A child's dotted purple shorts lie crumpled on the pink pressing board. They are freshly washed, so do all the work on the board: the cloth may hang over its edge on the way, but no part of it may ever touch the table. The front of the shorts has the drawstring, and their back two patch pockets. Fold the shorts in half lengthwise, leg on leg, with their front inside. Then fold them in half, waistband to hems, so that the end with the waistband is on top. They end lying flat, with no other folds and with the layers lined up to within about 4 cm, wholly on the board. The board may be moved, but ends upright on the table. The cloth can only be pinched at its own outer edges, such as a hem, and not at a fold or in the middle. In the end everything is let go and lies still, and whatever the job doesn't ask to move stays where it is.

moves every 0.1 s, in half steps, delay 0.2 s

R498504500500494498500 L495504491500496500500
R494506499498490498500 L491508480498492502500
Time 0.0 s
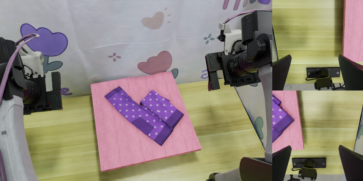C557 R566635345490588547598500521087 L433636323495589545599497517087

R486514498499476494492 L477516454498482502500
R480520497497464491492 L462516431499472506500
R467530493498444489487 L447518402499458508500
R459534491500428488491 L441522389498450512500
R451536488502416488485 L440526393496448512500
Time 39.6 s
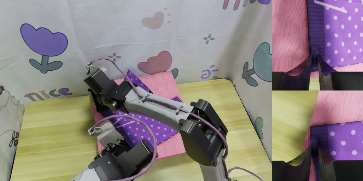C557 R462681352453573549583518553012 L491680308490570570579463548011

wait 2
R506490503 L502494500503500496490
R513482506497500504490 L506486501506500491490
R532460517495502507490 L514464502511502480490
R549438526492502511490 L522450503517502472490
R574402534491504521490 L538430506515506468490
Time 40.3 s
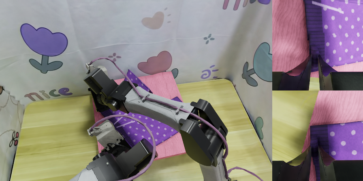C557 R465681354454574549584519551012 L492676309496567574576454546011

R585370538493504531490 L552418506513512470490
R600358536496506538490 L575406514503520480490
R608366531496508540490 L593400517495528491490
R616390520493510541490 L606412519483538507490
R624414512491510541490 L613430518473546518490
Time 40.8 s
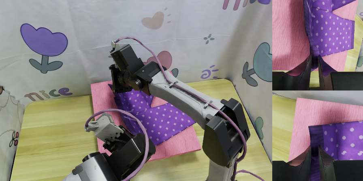C557 R485658367447565554584536540012 L504656314511560579571440536011

R625432506489514543490 L619432519472552524490
R623432505493514545490 L622430519474554524490
R617428502492514547490 L616430520484554522490
R613424502494514550490 L610428520493552517490
R607426503489512557490 L599430516511550518490
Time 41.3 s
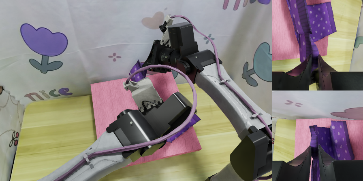C557 R513642375443551564579556526012 L525641320519573566587456523011

R603432500484512564490 L595430513527548519490
R598432497479508570490 L590432506542542519490
R590430494478502573490 L582432509549534520490
R569428489481496566490 L567438515547520511490
R549430487483492556490 L552444516540510506490
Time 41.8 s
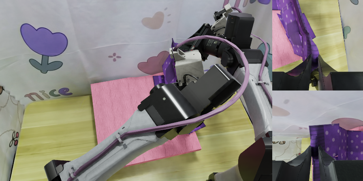C557 R543625383440528575552585509012 L547621325535557574591461487011

R528436488487488544490 L540454514528502500490
R524438492490488535490 L537458512523498496490
R524442492493488529490 L537462508518496489490
R523444494494490525490 L540462506517496484490
R521452493494490523490 L538466504515496484490
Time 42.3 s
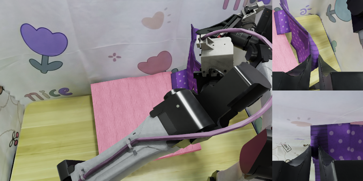C557 R552614384436517575531595505012 L553609328538540583589460478011

R519454495495490519490 L534472503510496485490
R513468494496492515490 L528484500507498491490
R507478493496492512490 L526494500505500493490
R502492490494492509490 L523504498
R501496492497492506490 L519514497
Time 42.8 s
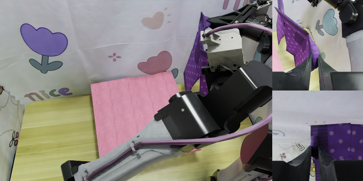C557 R556605385434511574521598503012 L557600329539526588584451477011

R501500492497494504490 L517520495497504506490
R499500492500494502490 L519520495497504506490
R499500492500494502490 L519520495497504506490
R499502492500494502490 L519520495497504504490
R501502494 L515516494497504504490
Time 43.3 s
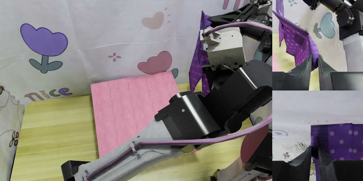C557 R556605385433511573519598503012 L558600330539526589584450478011

R501502496 L509510495
L507508497
L504506499
L503502496
hold
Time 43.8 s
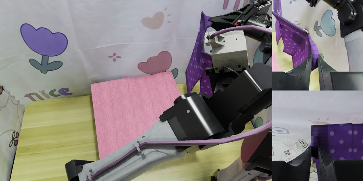C557 R556605384431510572518598503012 L559602329539527588585452477011

hold
hold
R500508502501500496490 L500506500500500502490
R500512502501500494490 L500510500499500506490
R498526500502500486490 L498528500498500514490
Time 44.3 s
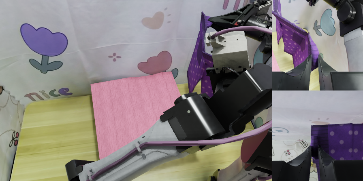C557 R556605384431510572518598503012 L560602329540527588584452477011

R494540499503500478490 L496540499499500522490
R482556497507500467490 L488558498495500532490
R470566497509502455490 L476576496491500541490
R431558487512498449490 L448566494486498538490
R400544478515494444490 L427550488483498534490
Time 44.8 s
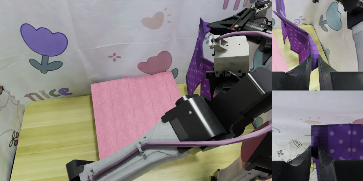C557 R555612384432519571529596502012 L557609327537536586590464477011

R384524467517492446490 L409526486478494521490
R384510463520492449490 L399506484478492509490
R386514464524494453490 L383502485474482488490
R384524463525496455490 L373512482470472473490
R385544459520496461490 L370536475469464463490
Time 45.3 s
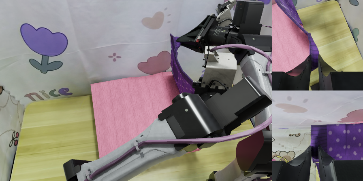C557 R529622379432537564555583510012 L542621323525558578597482482011

R389566460514498464490 L379556473470458459490
R398586468504496460490 L385572470475458464490
R401592470499494455490 L387580472480458471490
R403604474496492451490 L389588472487460478490
R402610480494492448490 L388590476491462482490
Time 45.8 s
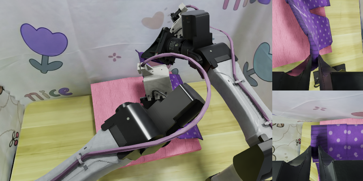C557 R501633369434547558569568524012 L516635316518568571594466509011

R407602483503496454490 L388594476494472489490
R411590486513500459490 L390596478495480491490
R417588485516506466490 L394600477498490500490
R421592487517512472490 L397604475498500510490
R435586490513514480490 L412592478497506520490
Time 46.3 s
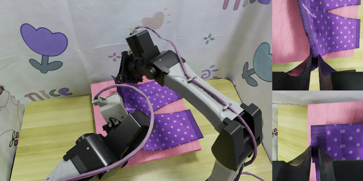C557 R478657362445567550584547528012 L493656310511571570588460527011

R451588488509516483490 L424582482496508526490
R467582489504516486490 L439566488496508526490
R471576489502514488490 L443558489494506527490
R482558489500512490490 L457540493497504522490
R487546490499510492490 L466528497497502516490
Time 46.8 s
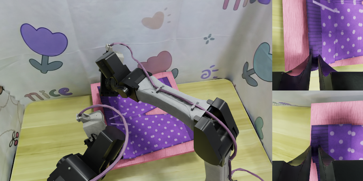C557 R465670360452567557588539528012 L478673306503575567593474525011

R495530491501508494490 L476516500500500510490
R499518494503506496490 L483508503503498505490
R503516492501504496490 L487504504
R504518490501504494490 L487504504502494502490
R504518488501504494490 L487504504502494502490
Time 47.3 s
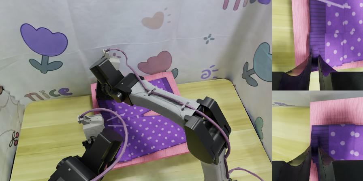C557 R463674360454567558589539526012 L476676305501576565595480522011

R504518490501504494490 L487504504502494502490
R504514490 L489504502
R503504496 L491502503
L493498503
L496498501
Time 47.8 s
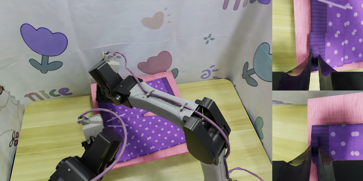C557 R463676359456568558590536525012 L475676305500576565595480523011

hold
hold
hold
hold
hold
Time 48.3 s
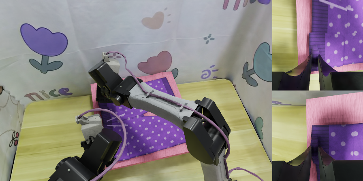C557 R464676359457568559590536524012 L474676305498575566595481524011

R500500498498498500515 L502500500500500498516
R500498498500498500515 L502500500500500498516
R500498498500498500512 L500500500500500500513
R500500500
hold
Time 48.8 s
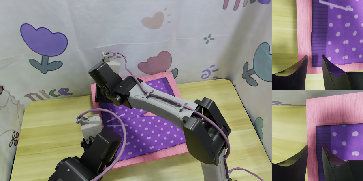C557 R464676359457568559590536524025 L474676305498575566595481524026

hold
R501492496
R503486492
R509468483
R514448476
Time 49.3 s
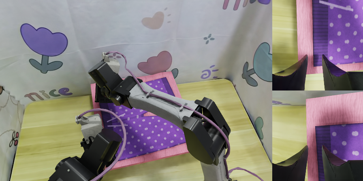C557 R464676359457568559590536524025 L474676305498575566595481524026

R536410475505494495500
R556376480512492490500
R564374508522478475505 L501494496
R565386537530464464505 L501488492
R568422555532452452505 L501468482
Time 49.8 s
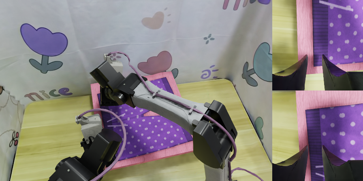C557 R472669352463576553593525528027 L474676305498575566595481524026

R574454566529448444500 L502448474502502498500
R572476568526442439500 L507412493504486488500
R566498567521438434500 L504394511503466480500
R564510567517436434500 L501410545496446471505
R564510569514434435500 L497442570489432466505
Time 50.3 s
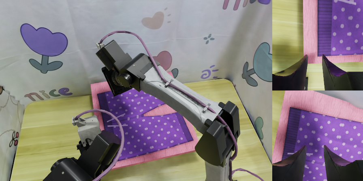C557 R486661360473582551578487562031 L473665302494577563592480533027

R566508567512432437505 L494472588484428459505
R567508565510430439505 L499484595484432451500
R567512563505428440505 L502492604484436445500
R569516564503428442500 L506490612487438439500
R571522560499428443500 L509498621488440433505
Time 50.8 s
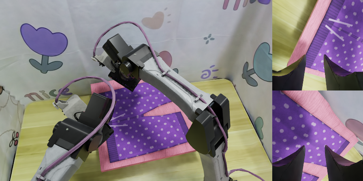C557 R497666368484588544540465585036 L468663319483586548563472573032

R572524556497426443500 L511506625489442431505
R575532552493424444500 L511512625489444429505
R577544549489424444500 L513516622487444429500
R577554541484430447500 L514522616487446431500
R569556535482434450500 L515528610486446433500
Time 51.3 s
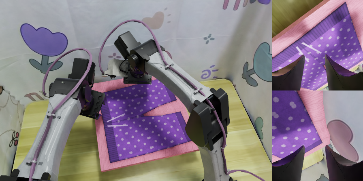C557 R510670377495593537488463592038 L465669343500594533514467593038

R551544526484448463500 L515528596485452439500
R540534518486462472500 L515526583486456445500
R527524510491476480500 L516514565493468456500
R519520507494488487500 L516502549495476465500
R517518505493494491500 L513490532500486476500
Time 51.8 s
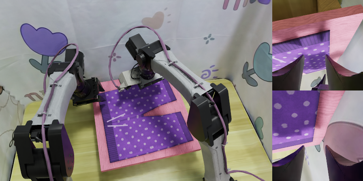C557 R519677381504595530454475585038 L465681360521595525474481595038

R517516505495498493500 L510484524503492484500
R515516504495500493500 L509484518504496488500
R518516503495502493500 L507486517504498490500
R514514504497502495500 L508488515503498492500
R508506503 L506488515503500492500
